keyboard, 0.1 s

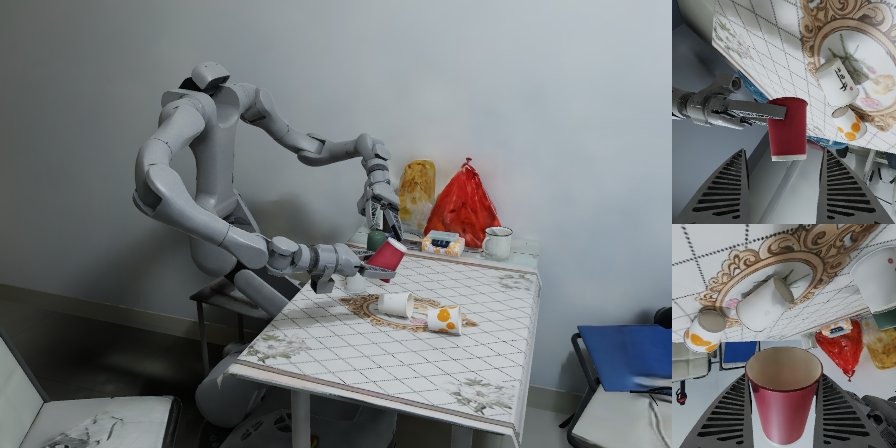R 129 712 1617, 81 29 52, -47 -21 86, 89. L 144 644 1700, 4 40 -91, 80 53 27, 97. Camera 878, 0 34 94, 100 0 0

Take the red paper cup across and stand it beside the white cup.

R> r1 w2 x5
